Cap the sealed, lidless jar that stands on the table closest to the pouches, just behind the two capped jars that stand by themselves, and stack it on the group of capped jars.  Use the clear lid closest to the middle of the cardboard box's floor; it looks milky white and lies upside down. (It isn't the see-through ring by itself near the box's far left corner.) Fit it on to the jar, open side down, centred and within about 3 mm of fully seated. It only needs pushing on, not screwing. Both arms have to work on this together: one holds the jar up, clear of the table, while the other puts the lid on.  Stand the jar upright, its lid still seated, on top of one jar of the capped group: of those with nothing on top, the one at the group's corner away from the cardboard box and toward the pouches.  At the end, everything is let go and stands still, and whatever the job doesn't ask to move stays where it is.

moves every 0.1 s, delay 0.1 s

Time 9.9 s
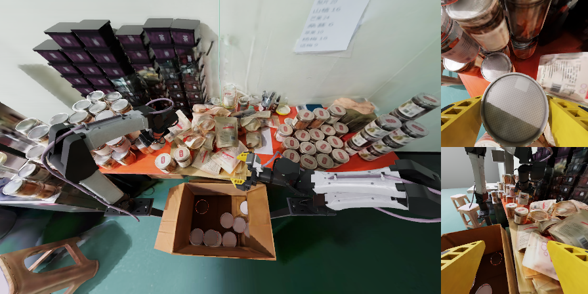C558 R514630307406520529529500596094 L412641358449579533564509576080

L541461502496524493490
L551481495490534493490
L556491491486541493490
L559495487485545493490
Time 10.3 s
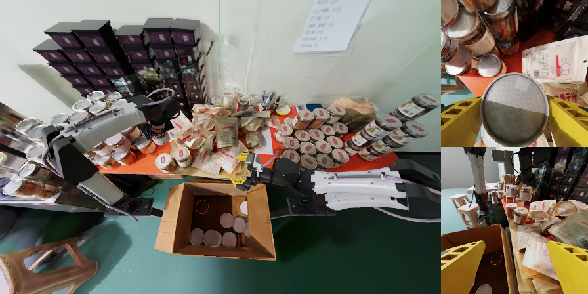C558 R514630307406520529529500596094 L424636356464586536582512556080

L562493487487547491490
L563491485489549491490
L563490483490550490490
L562487480492551490490
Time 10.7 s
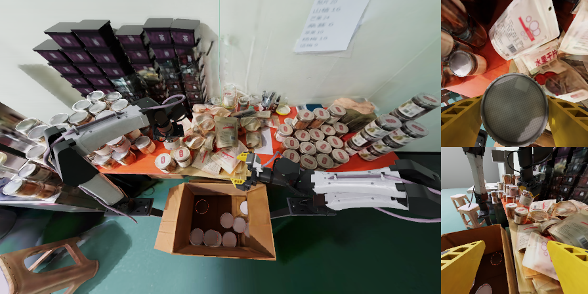C558 R514630307406520529529500596094 L441639352487594532599510511080

L563486478494551489490
L562484475496552488490
L562483472497552488490
L563481468498553486490
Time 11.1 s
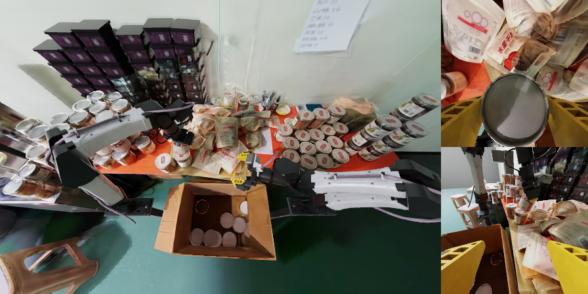C558 R514630307406520529529500596094 L454639347505596527593505465080

L570479462497554482490
L574477458498555479490
L568474457500554479490
L557473458502552482490
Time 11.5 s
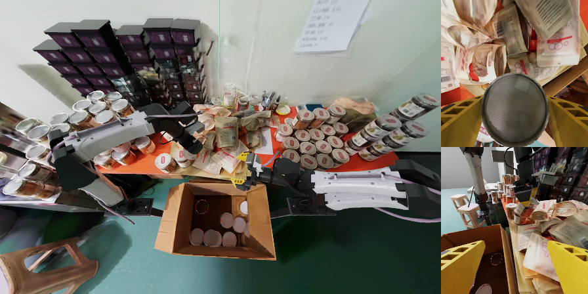C558 R514630307406520529529500596094 L471637336529595514564492423080

L553471459504552481490
L552469458506551479490
L550468455507551478490
L546467453508549477490
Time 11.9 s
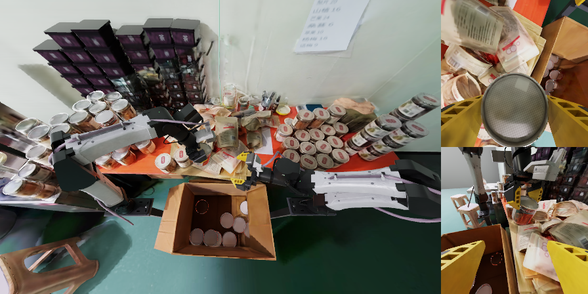C558 R514630307406520529529500596094 L484634325546589499520488403080

L543466454508547477490
L535468461506539480490
L528471469505531483490
L521474479503520486490
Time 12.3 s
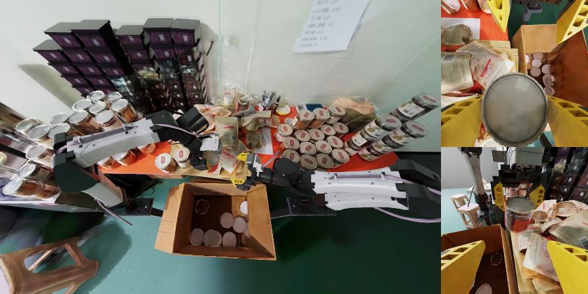C558 R514630307406520529529500596094 L492630316554582484481494402080

L517476485502513488490
L515477488500508490490
L513479489500506492490
L512479489499506492490
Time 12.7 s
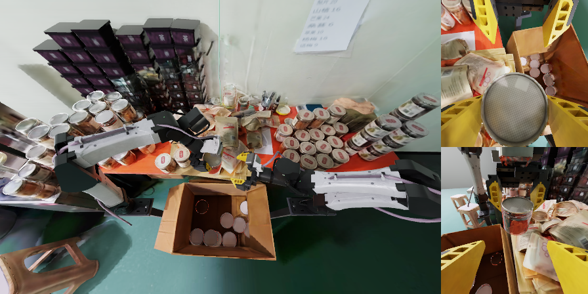C558 R514630307406520529529500596094 L493629314556581482474496403080

L512479490499505492490
L512479490499505492490
L512480490499505493490
L512480490499505493490
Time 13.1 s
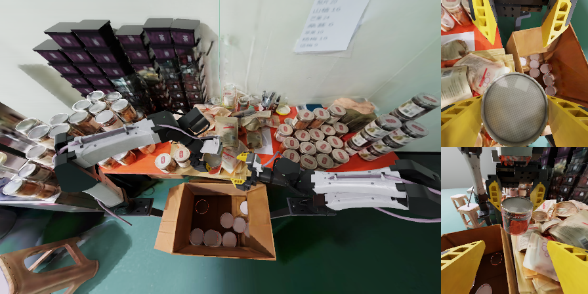C558 R514630307406520529529500596094 L493629314556581482474497404080

L512479490499505493490
L512479490499505493490
L512479490499504493490
L511480490499504493490
L511480490499504493490
L511480490499504493490
R493500501500500501500 L511480490499504493490
R487500503500500502500 L511480490499504493490
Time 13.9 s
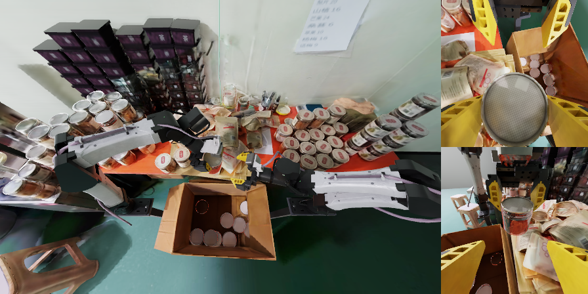C558 R514629307406520529529500596094 L494629314557580481473497404080

R475502507499500503500 L510482491499504494490
R468508508497500501500 L507487494499503495490
R475509506 L503493497499501497490
R478508505 L502496499
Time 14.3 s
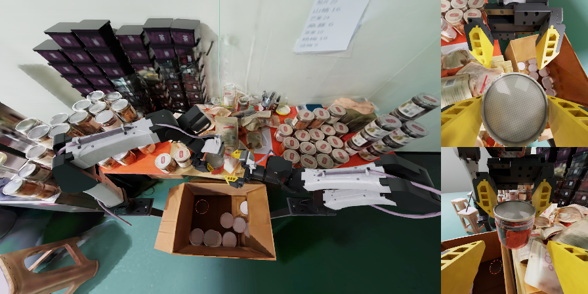C558 R506629310406517529530502595094 L496625312560577479470497405080

R479505504 L501497499
R478506505 L501497499
R485508503 L501497499
R487507502 L500497500
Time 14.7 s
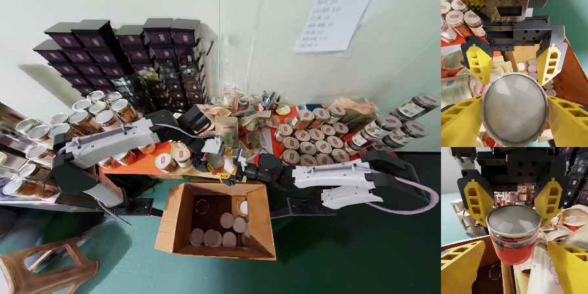C558 R500628312406517529530502595094 L496625312560577479470497405080

R488507501 L500497499
R487507501 L501497499
R488509501 L500497500
R489509501 L500497500
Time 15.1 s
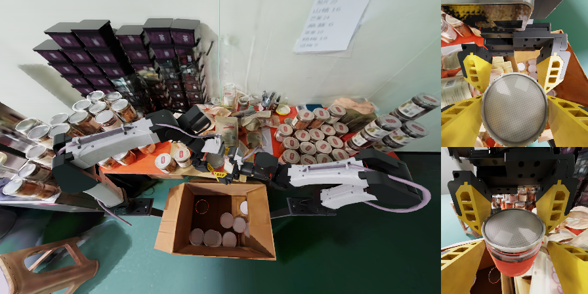C558 R496628313406517529530502595094 L496625312560577479470497405080

R490509501 L501497500
R490508501 L500497500
R492509500 L500497500
R494510499 L500497500
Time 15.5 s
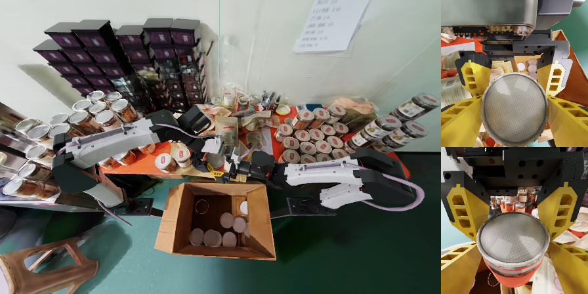C558 R494628313406516529530502595094 L496625312560577479470497405080

R496510498 L500497500
R497509498 L500497500
R497509498 L500498500
R497509498 L500498500
R497509498 L500498500
R497509498 L500498500
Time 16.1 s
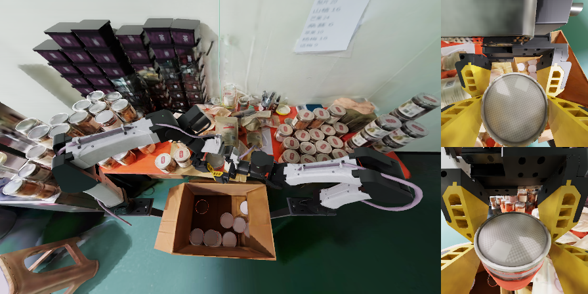C558 R494628313406517529530502595094 L496625312560577479470497405080

R497507498 L500498500
R498504498
R499501499
hold
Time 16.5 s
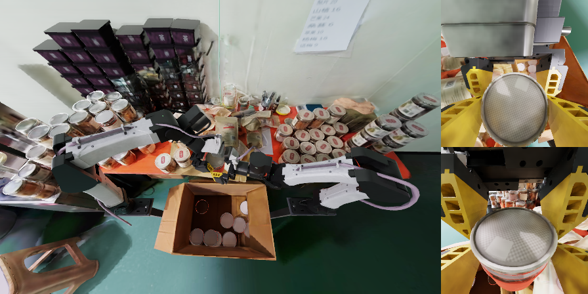C558 R494630313406518529530503595094 L496625312560577479470497405080

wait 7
R499500499500500501460
R499500499500500501460
R500501500500500500460
R501501500500501500460
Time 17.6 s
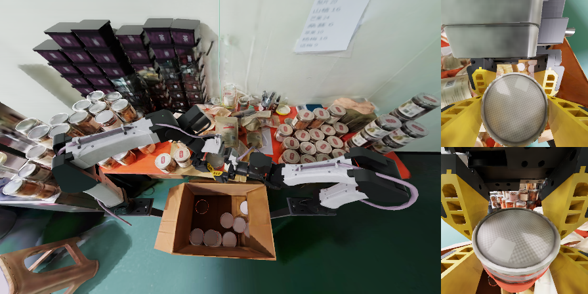C558 R493630313406517529530503595080 L496625312560577479470497405080

R501501500500501500460
L500498500500500500514
L500499500500500500514
L500498500500500500513
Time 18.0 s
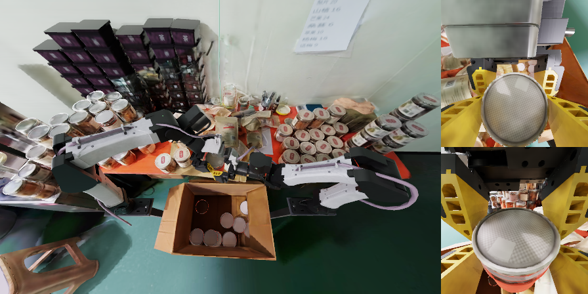C558 R493631313406518529530503595080 L497624312561576478470497405092

R501498501 L499502501
R502497501 L499506501
R501497500 L499507502
R501497500 L495504503
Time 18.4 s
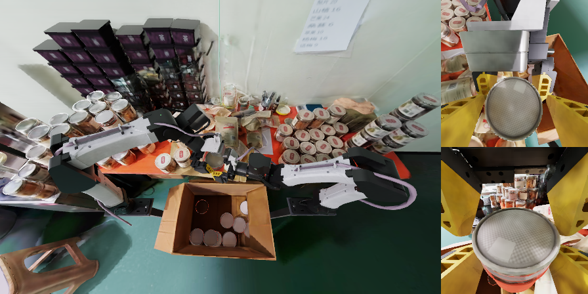C558 R493631313406518530531503595080 L497622311562575478469498405093

R501497500 L492499504
R501497500 L481491506
R501497500 L473483507
R501497500 L459480507
R501497500 L451480505
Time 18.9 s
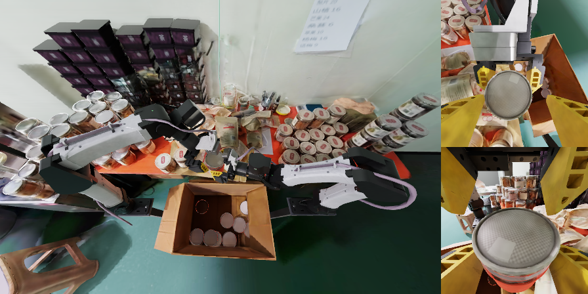C558 R493631313406518529530503595080 L489616311561576477470496405093

R501497500 L453493489503499503500
R501497500 L459510475502498506500
R501497500 L475532458500495512500
R501497500 L490544448499491515500
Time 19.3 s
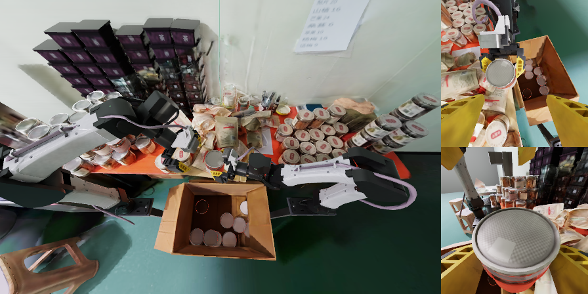C558 R493631313406518529530503595080 L477608303565573481470502405093

R501497500 L500551441499487518500
R501498500 L502554443499482520500
R501498500 L504557449501480520500
R501498500 L504559455503478519500
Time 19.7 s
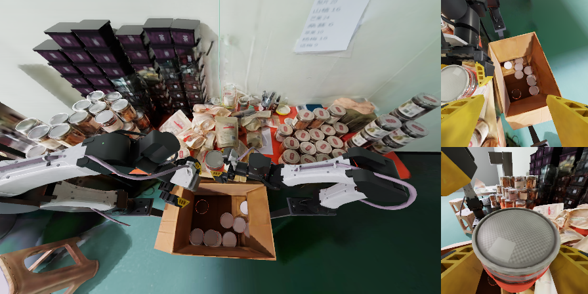C558 R493631313406518529530503595080 L480617276559578480471498404093

R501498500 L504568470504479517500
R501498500 L506578482505480516500
R501498500 L504595498506483516500
R501498500 L502603506506487514500
